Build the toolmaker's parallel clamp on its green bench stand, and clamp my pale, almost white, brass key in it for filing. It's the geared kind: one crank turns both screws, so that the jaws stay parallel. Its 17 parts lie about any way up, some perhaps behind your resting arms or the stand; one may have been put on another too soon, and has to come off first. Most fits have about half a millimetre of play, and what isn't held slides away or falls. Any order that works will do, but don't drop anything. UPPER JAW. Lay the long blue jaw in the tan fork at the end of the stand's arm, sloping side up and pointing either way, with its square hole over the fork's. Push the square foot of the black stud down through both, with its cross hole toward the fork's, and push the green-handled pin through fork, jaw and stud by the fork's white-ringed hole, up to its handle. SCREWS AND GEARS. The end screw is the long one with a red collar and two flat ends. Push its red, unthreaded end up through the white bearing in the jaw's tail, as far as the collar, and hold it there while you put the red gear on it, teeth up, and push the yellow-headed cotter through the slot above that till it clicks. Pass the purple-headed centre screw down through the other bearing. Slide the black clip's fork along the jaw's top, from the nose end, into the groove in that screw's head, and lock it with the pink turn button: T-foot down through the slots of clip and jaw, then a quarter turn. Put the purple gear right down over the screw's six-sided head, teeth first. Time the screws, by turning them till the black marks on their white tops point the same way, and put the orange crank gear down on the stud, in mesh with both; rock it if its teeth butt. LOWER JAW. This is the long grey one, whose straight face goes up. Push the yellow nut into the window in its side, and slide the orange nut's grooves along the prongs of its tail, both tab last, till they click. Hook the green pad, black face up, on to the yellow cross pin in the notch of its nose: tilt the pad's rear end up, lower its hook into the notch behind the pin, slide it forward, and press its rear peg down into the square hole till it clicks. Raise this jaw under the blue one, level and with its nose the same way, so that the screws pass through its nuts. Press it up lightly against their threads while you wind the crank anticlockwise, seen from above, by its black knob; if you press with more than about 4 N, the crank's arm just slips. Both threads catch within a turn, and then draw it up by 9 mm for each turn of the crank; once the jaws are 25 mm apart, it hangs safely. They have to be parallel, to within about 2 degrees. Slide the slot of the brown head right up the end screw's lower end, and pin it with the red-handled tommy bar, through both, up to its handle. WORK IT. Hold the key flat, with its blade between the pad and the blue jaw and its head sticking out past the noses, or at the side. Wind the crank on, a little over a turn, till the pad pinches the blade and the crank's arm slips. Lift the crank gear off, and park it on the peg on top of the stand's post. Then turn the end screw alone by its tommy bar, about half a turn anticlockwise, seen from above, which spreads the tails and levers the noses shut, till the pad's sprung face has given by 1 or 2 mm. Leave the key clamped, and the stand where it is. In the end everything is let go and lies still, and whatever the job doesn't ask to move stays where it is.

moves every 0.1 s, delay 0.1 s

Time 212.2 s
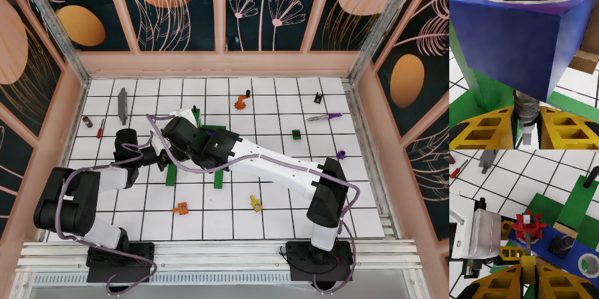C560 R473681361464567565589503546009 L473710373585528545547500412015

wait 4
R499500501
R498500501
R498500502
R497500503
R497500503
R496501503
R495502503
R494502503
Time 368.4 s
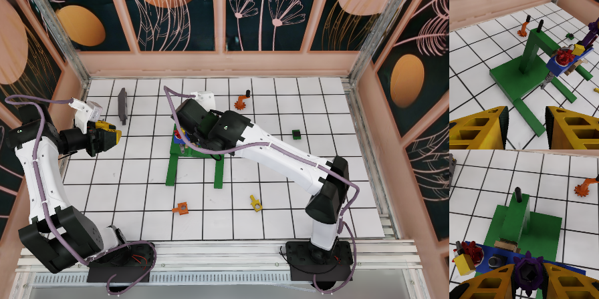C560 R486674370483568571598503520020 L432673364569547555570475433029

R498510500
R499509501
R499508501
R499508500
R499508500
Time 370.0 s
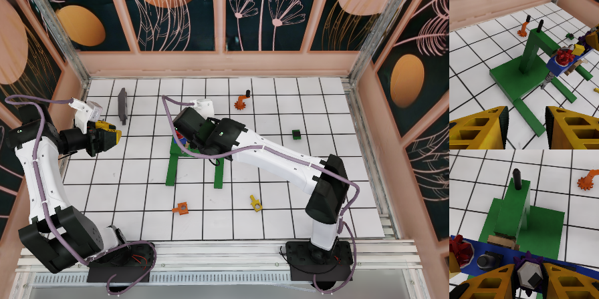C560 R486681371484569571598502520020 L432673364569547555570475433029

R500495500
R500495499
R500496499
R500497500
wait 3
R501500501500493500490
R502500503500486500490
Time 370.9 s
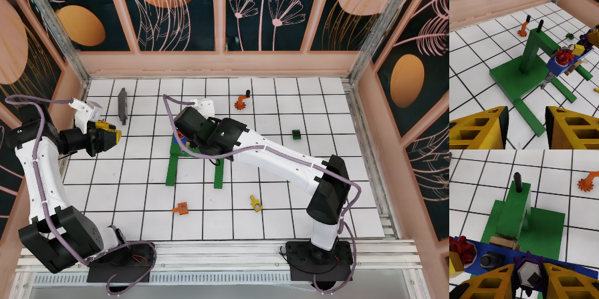C560 R486680370483568571598503520020 L432673364569547555570475433029

R501500502500480500490
R499500502499476500490
R498500501499474499490
R498501501499472498490
R498501501500472498490
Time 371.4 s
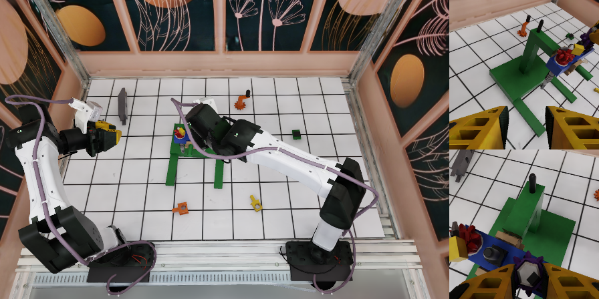C560 R486680370468567567591504540020 L432673364569547555570475433029

R498502501500472498490
R498501501501472498490
R498502501501472498490
R498502501501472499490
R498502500501471499490
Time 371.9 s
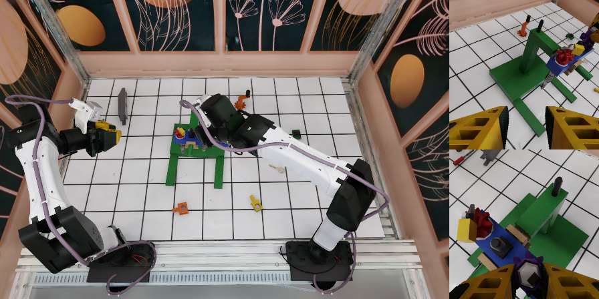C560 R487680370450568554576503565020 L432673364569547555570475433029

R498502500501471500490
R498502500501471500490
R498502500500471500490
R498502500500472499490
R498503501500472499490
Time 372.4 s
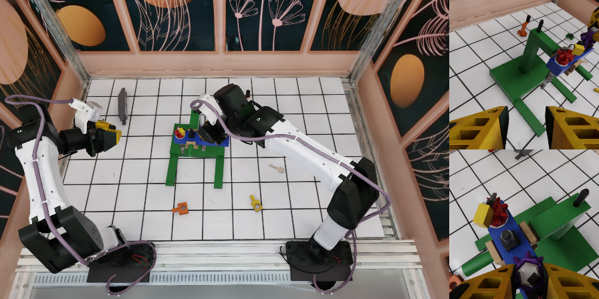C560 R487679369436567537552503585020 L432673364569547555570475433029

R498503501499471499490
R499504501499471499490
R499504501499471499490
R499506501499479500490
R500509501498486500490
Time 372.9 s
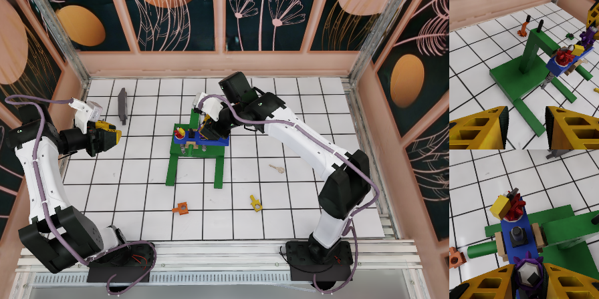C560 R487679369429569518525501597020 L432673364569547555570475433029

R500511502498491501490
R500513502497494501490
R500513502496495501490
R500513503496496500490
R500513503495496500490
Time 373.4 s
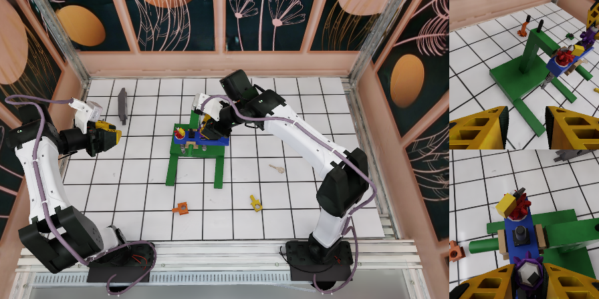C560 R487679369428568515519499598020 L432673364569547555570475433029

R500513503495496500490
R500513503495496500490
R500513503495496500490
R500512502496497500490
R500509502497498500490
R500502502
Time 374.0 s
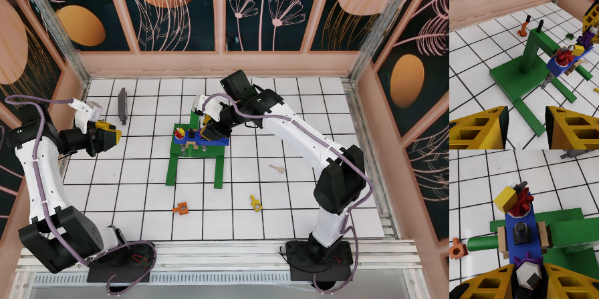C560 R487682369428568509516503599020 L432673364569547555570475433029

R501499502
R500498502
R500498502
R500499502
R500498502
R500498502
R500498501
R500499502
R500498501
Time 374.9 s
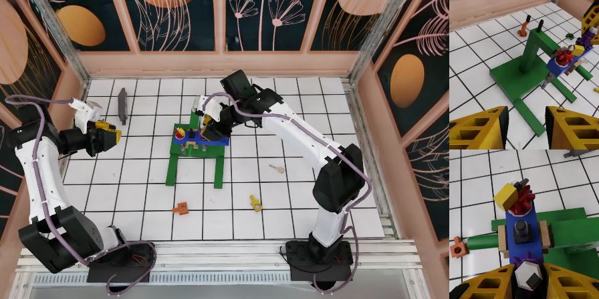C560 R488683369427568508514504599020 L432673364569547555570475433029

R500499501
R500499501
hold
R500498501
R500499501
hold
hold
R500500501501500500514
R500501500500500500512
R500501500500500500510
R498501496
R497501495
R497501495
R497501496
R497501496
R498501496
R498501497
R499501497
R499501497
R499501498
R499501497
R499501498
R499501498
R499501498
R499501498
R499501498
R499501498
R499501498
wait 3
R504498500
R508494500
R512491501
R516488501500501500500
R522481501
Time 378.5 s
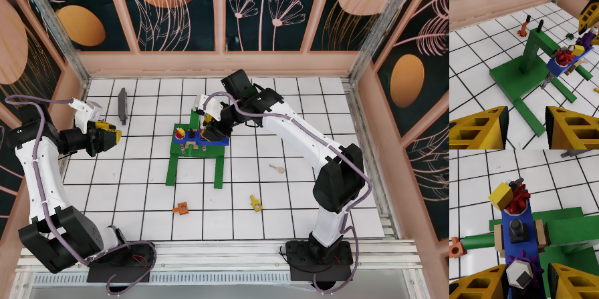C560 R488683370428568509516504599031 L432673364569547555570475433029

R528473501501501501500
R538470510505508504500
R545469518509514507500
R536473513508512507500
R523484514508510506500
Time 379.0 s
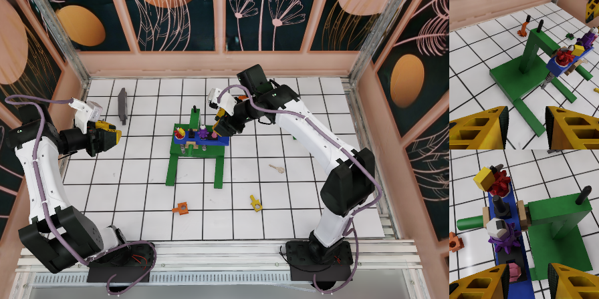C560 R499678373427567515524504597031 L432673364569547555570475433029

R514494518507510505500
R515502521506511505500
R517499524507513505500
R516492525509513505500
R513489522509512505500
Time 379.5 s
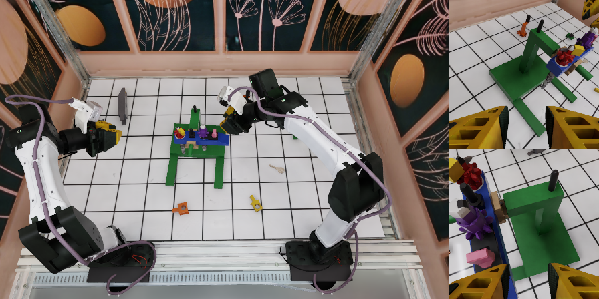C560 R503682378427563524534503594031 L432673364569547555570475433029

R512489520509510504500
R512491519508510504500
R513493520508510504500
R513494520508510503500
R513493520508510503500
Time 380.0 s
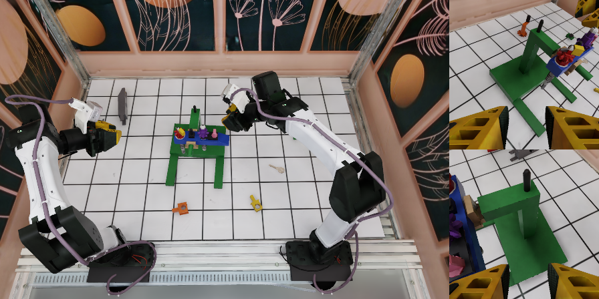C560 R504684383427560533542501591031 L432673364569547555570475433029

R513492520508510503500
R513495520508510503500
R513497520507510503500
R513498521507510503500
R512499522507510503500
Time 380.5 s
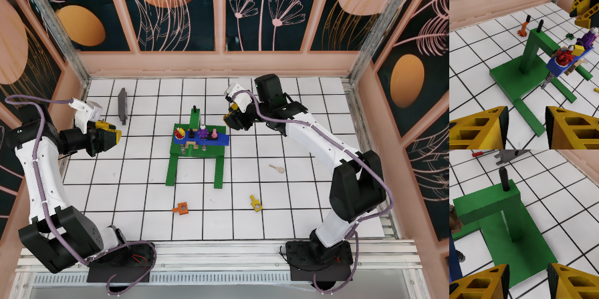C560 R506687388428557540548499588031 L432673364569547555570475433029

R513504527507511503500
R514510531507513504500
R516519538507516504500
R517527542507519505500
R517527544508519505500
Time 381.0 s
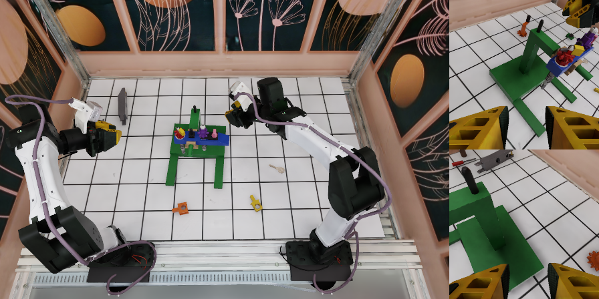C560 R508692395430552550557498582031 L432673364569547555570475433029

R518524544509520506500
R519520545511520507500
R520519544512520507500
R521517540511519506500
R521514536511519506500
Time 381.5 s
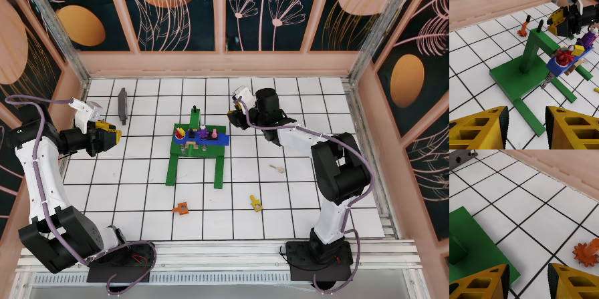C560 R510707407438546564571498570031 L432673364569547555570475433029

R521511533511518506500
R521512532511518506500
R522514530510517506500
R524516528510518505500
R523512524509516505500
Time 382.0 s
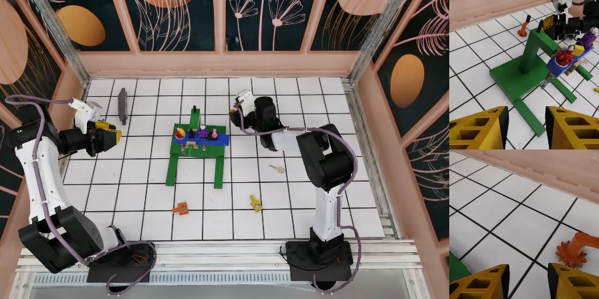C560 R513717415447538575581498558031 L432673364569547555570475433029

R522507520508514504500
R521503518508513504500
R521503517508512503500
R521507515507512503500
R522510514506512502500
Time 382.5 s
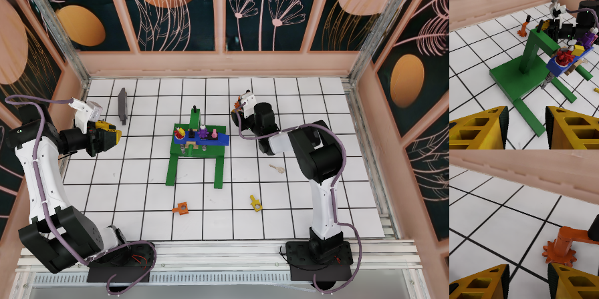C560 R516722420453532582587499550031 L432673364569547555570475433029

R522510513506512502500
R522509513506512502500
R522508512506512502500
R521507511505511502500
R521504511505511502500
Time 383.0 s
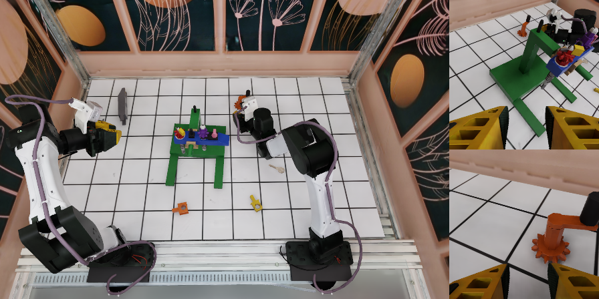C560 R518728422459529586590499544031 L432673364569547555570475433029

R520503511505510502500
R520502511505510502500
R519502511505510502500
R518500510505509502500
R517497510505508501500
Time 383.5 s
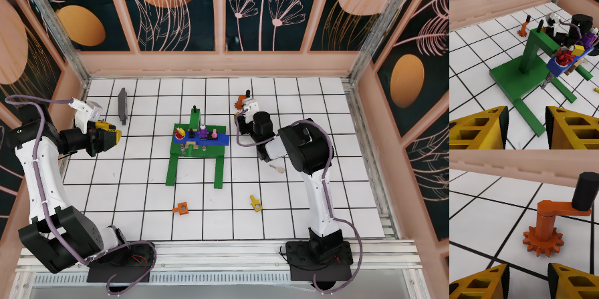C560 R520732423462528588592500539031 L432673364569547555570475433029

R516494509505507501500
R515493509505507501500
R515493509505506501500
R515495508504506501500
R515495508504506500500
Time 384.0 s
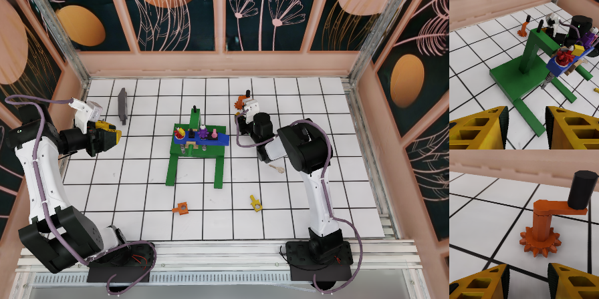C560 R520732424464526589593501538031 L432673364569547555570475433029

R512496507503505500500
R507497504502504500500
R502498502
hold
hold
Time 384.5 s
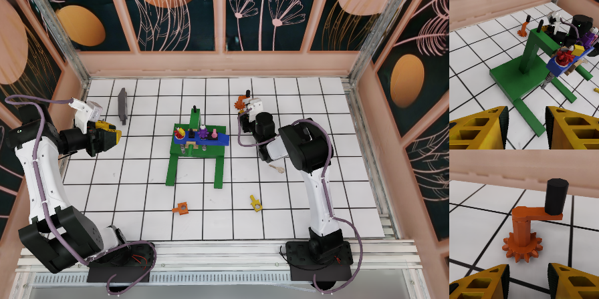C560 R524731426469524592595500532031 L432673364569547555570475433029

hold
hold
R492502508500499500517
R487503515500499500517
R484503518500499500508
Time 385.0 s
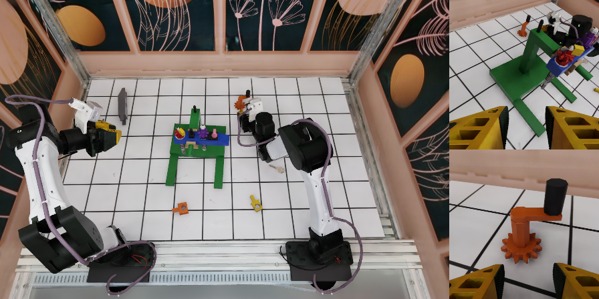C560 R523732427469523592595500532043 L432673364569547555570475433029

R487504516
R490508512497500499500
R492512510495500498500
R494514506495499498500
R494513505495499498500
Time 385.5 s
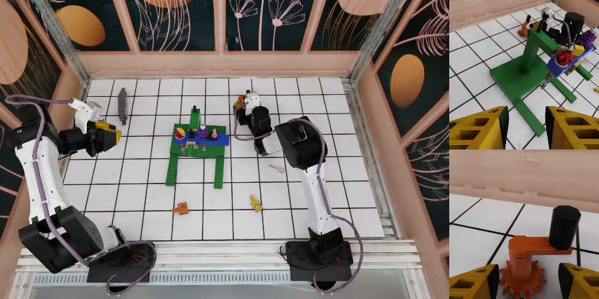C560 R521731434469519593595500531047 L432673364569547555570475433029

R494512505495499498500
R494511506495499498500
R494510506495499498500
R494511505495499498500
R495511502495499498500
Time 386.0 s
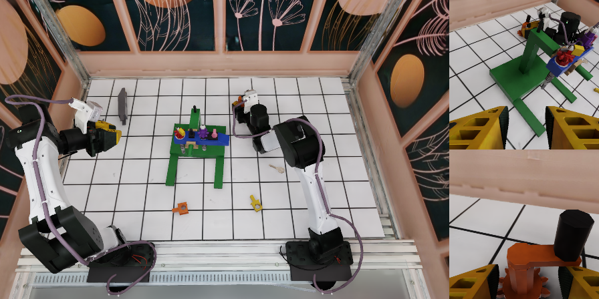C560 R520732437469519593595500531047 L432673364569547555570475433029

R496511500495499498500
R497510499495499498500
R497509499496499498500
R497509499496499498500
R497508499496499499500
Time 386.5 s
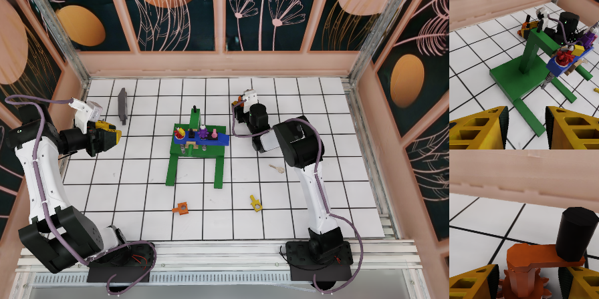C560 R519732438470520593595500531047 L432673364569547555570475433029

R497507499496499499500
R497505499
R497503499
R497501499
R497500499
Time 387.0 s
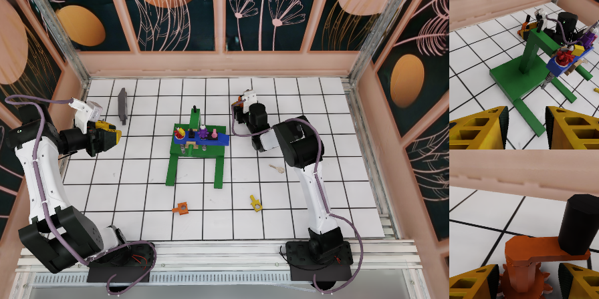C560 R519735438470524592595500531047 L432673364569547555570475433029

R497499499
R497498499
R498499499
R498498499
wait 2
R500499500501500500460
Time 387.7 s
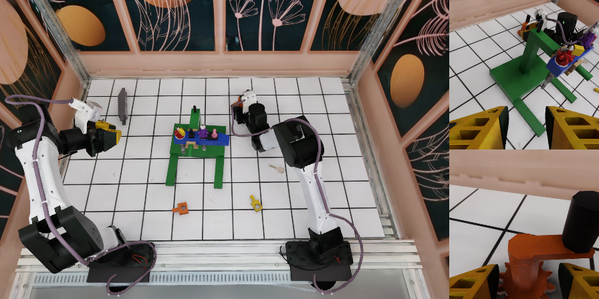C560 R519735438470524592595500531047 L432673364569547555570475433029

R500499500501500500460
R500499500501500500474
R500499500501500500482
R501499500501500500482
R500499500501500500482
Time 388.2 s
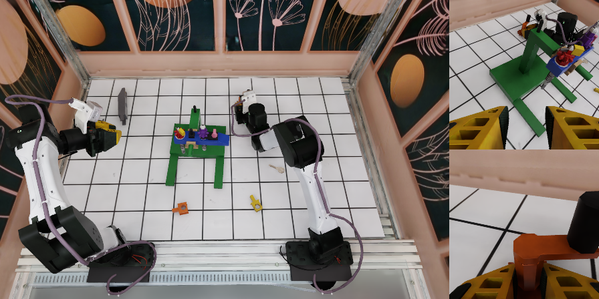C560 R519735438469524592595500531018 L432673364569547555570475433029

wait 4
R503484497500504501490
R506468494500509502490
R517467492499516503490
R527465492499523504490
R538466496500528504490
R546473498499531503490
R549480494499532502490
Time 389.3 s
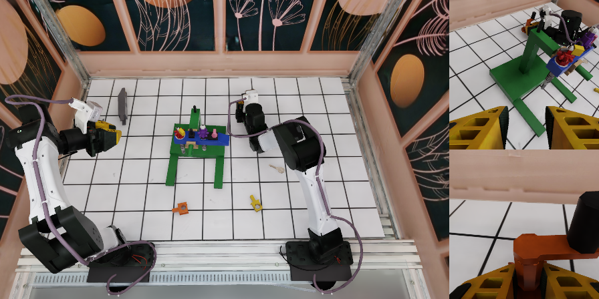C560 R523729436485524596599503514018 L432673364569547555570475433029

R549484489499532501490
R541485485499528500490
R533484484499524499490
R528482484500521498490
R526482483500520498490
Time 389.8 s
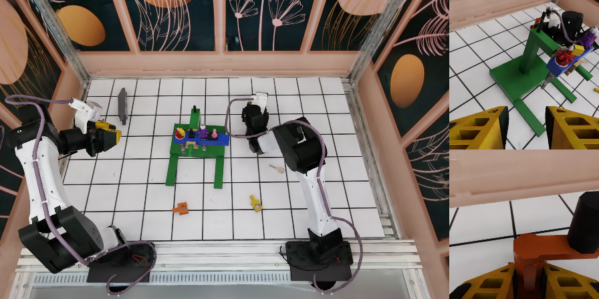C560 R534730434514525596599503485018 L432673364569547555570475433029

R523486485500517498490
R520491487500514499490
R517495489500511499490
R515498489499510498490
R513501489499508498490
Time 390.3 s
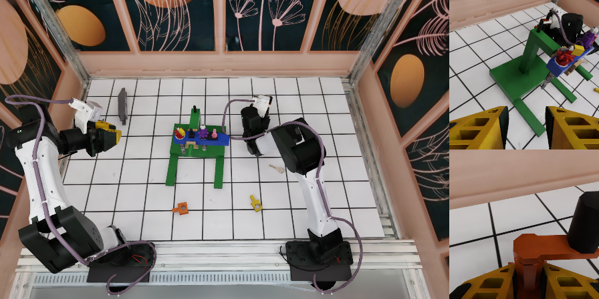C560 R538730431527524593596502472018 L432673364569547555570475433029

R512504490499508498490
R512506490498507498490
R512508491499507498490
R512511490498507498490
R511513490498507498490
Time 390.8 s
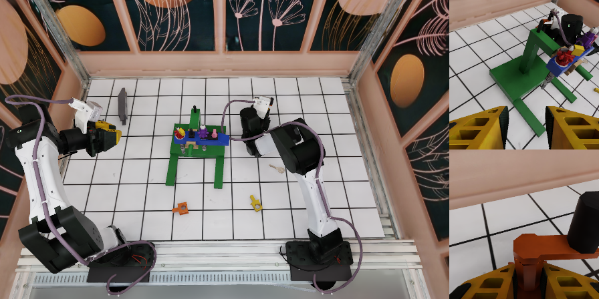C560 R539730430531523592595502468018 L432673364569547555570475433029

R510511491498506498490
R510508492499505498490
R510505493499505499490
R509504493499504499490
R509504493499504499490
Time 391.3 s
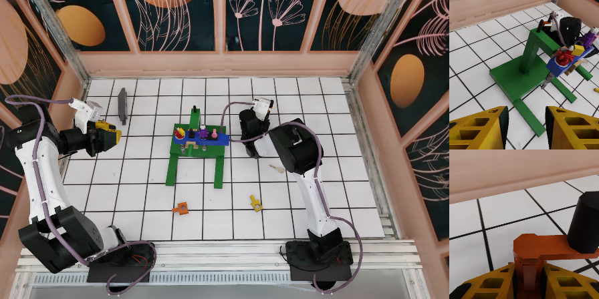C560 R539732429533524592594501466018 L432673364569547555570475433029

R509504493499504498490
R508502495499504499490
R505500497
R503499499
R502499499
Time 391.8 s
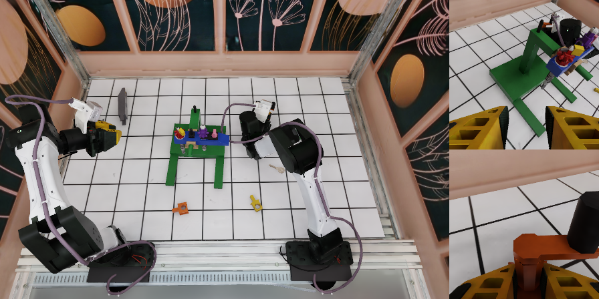C560 R541733428536524590593500463018 L432673364569547555570475433029

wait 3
R500501500
R500503500
R500504500
R500506500
R500508500
R500510500
R500512500
R500513500
R499512501
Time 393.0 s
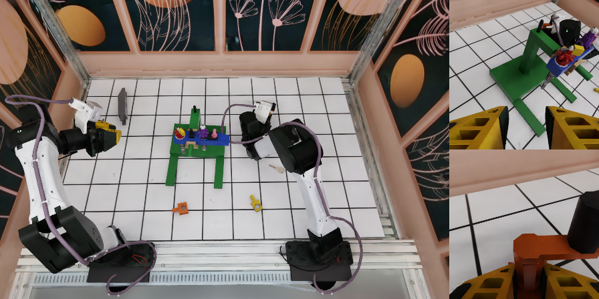C560 R541734427537524590593500462018 L432673364569547555570475433029

R499511501
R499511501
R499511501
R499511501
R499511500
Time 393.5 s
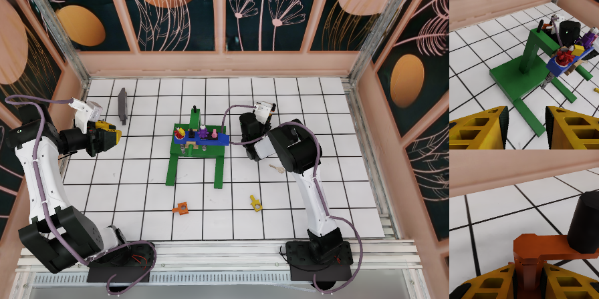C560 R542735427537523590592501462018 L432673364569547555570475433029

R499511500
R500500500500500500490
hold
hold
hold
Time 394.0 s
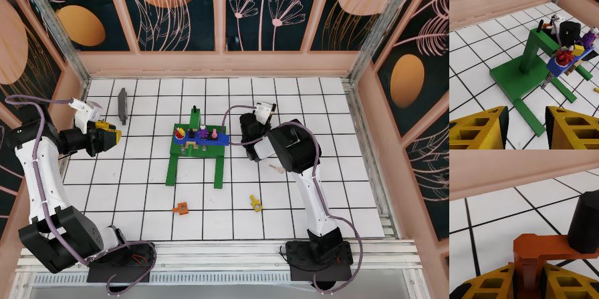C560 R542734428537521590592502461018 L432673364569547555570475433029

R500500500500500500515
R500500500500500500515
R500500500500500500513
R500498500
R499497500
R500497500
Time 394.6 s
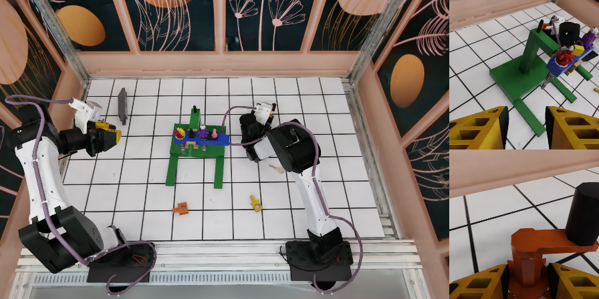C560 R542735427537522590592502461032 L432673364569547555570475433029

R500497500
R500497501
R500497501
R499497500
R500497500
R500497500
R500497500
R500497500
R500497501
R500497500
R500498500
R500498500
R500498500
R500498500
R500498500
R500498500
R500498500
R500498500
R500498500
R500498500
R500498500
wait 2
R500498500
hold
R495491488500499500500
R491484476500497500500
R487479467500496500500
R493474472500490500500
R504473479499486499500
R511476486497480498500
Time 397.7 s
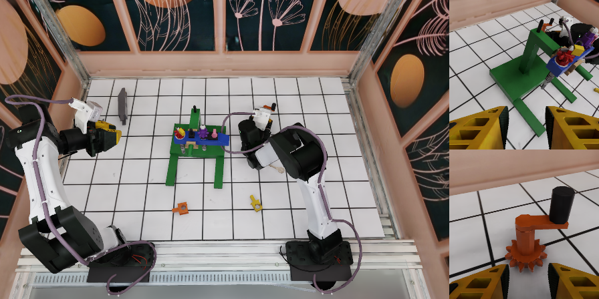C560 R539730416531524592595500468032 L432673364569547555570475433029

R510477492497476497500
R506479496497474496500
R500482495497471495500
R496486496496470493500
R497490495495470492500
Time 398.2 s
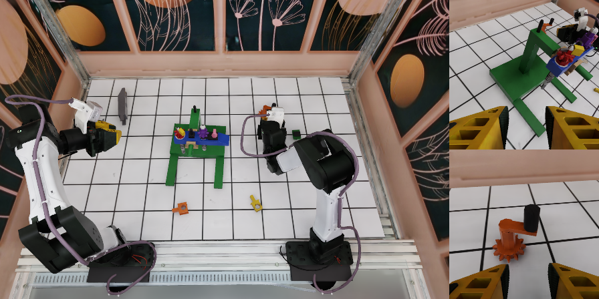C560 R546722410509530595600496492032 L432673364569547555570475433029

R497496495494470491500
R497502493492469490500
R496506492490469490500
R496507492489468490500
R496506494489468491500
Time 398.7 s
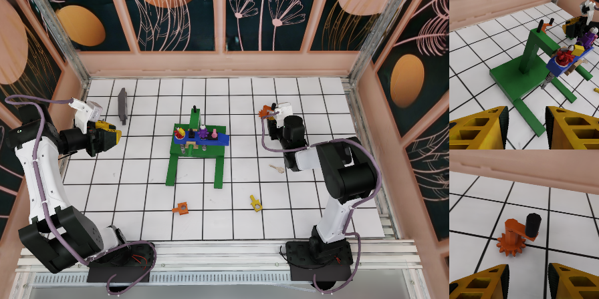C560 R550718408484537591597489522032 L432673364569547555570475433029

R496502498489468492500
R495495505490468493500
R496490507491468495500
R497489509491468496500
R498493508489468497500
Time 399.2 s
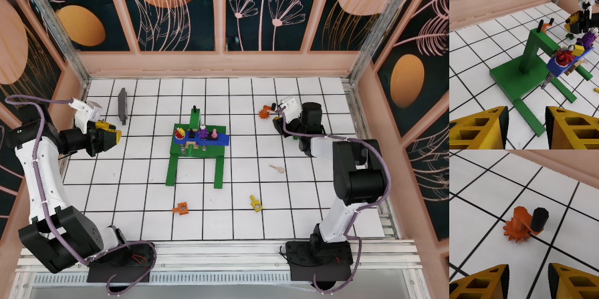C560 R554717409461550577585486552032 L432673364569547555570475433029

R497501510487467497500
R496512509483467497500
R493521507482469497500
R492524502482472498500
R491524497484476500500
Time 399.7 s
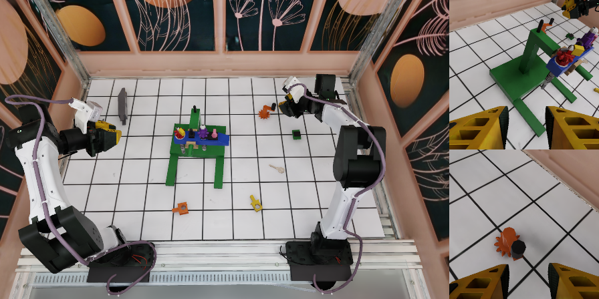C560 R556710420444559557563486576032 L432673364569547555570475433029

R491524493485480500500
R492523492487484501500
R492521493489486501500
R492520495490487502500
R492519496491488502500
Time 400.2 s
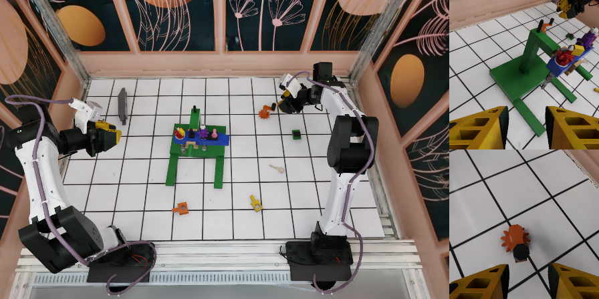C560 R555713422438567540548492588032 L432673364569547555570475433029

R492519497491489502500
R491518495492490503500
R492517494493492503500
R492515492493493504500
R492513493494494505500
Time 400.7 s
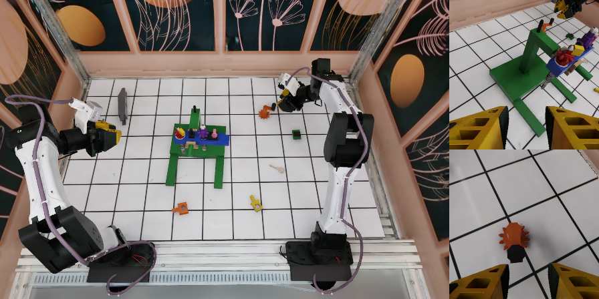C560 R555715424437570534541493591032 L432673364569547555570475433029

R492512495495495505500
R492512495495495505500
R493511496495496504500
R495506497497498503500
R497501498
